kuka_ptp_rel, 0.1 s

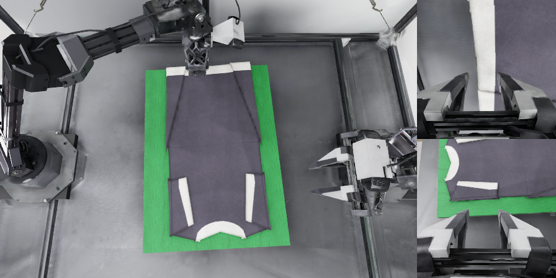R joints 38 -48 51 -33 54 50, -69 -222 236, 1 69 -72, 100 -1 0, 42. L joints 32 37 -27 0 81 30, 277 22 96, -1 1 -100, -100 -4 1, 41. Camera -156 -7 799, 29 0 -96, 0 -100 0

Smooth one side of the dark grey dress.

R: PTP_REL {A1 0.00, A2 0.02, A3 0.00, A4 0.05, A5 0.00, A6 -0.03}
L: PTP_REL {A1 0.11, A2 0.30, A3 -0.08, A4 0.00, A5 -0.30, A6 0.15}
L: GRIP(41.9)
